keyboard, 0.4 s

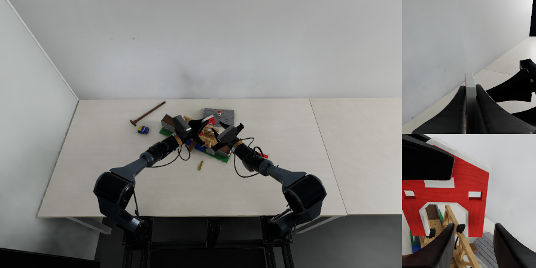R 67 828 549, -55 16 82, 77 -26 58, 38. L 7 777 544, 79 -1 62, 62 8 -78, 8. Camera 1070, -1 85 53, 100 1 0

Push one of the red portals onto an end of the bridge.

R> d6 r2 s8 L> x8
